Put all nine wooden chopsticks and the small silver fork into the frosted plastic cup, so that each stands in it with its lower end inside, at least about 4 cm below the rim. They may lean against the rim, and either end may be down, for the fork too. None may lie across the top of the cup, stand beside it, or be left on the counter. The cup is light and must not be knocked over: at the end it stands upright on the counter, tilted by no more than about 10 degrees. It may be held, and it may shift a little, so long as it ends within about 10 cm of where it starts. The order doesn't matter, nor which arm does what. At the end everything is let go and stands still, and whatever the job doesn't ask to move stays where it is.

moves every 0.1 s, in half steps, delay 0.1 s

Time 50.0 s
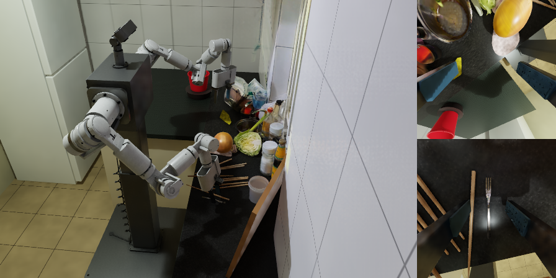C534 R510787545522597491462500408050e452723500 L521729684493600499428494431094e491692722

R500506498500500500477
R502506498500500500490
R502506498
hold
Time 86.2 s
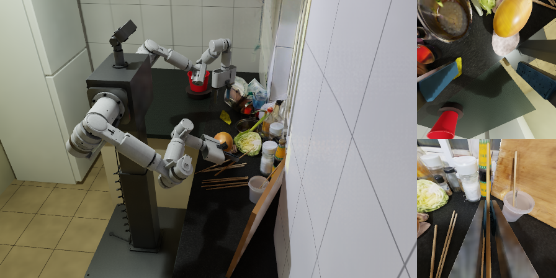C534 R537748571587548515517501401004e462711491 L521729684493600499428494431094e491692722

R558442457506492465497
R558442457506494465497
R556440460506492465497
R556442460508492465497
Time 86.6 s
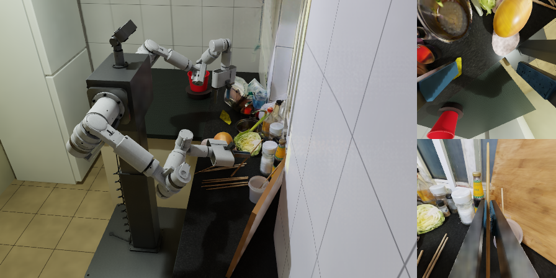C534 R550735563595522523523501403004e461711478 L521729684493600499428494431094e491692722

R558442457508492465497
R556442458508492467497
R556444458508492467497
R532468476504496479497
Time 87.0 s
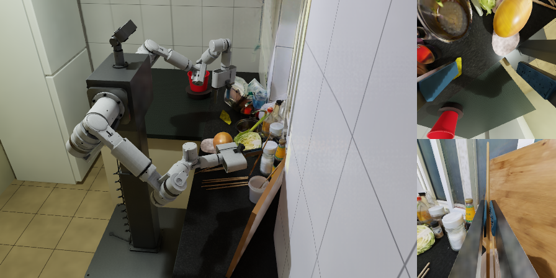C534 R562722554595495529529501404004e459711469 L521729684493600499428494431094e491692722

R506494495
R498500500
hold
hold
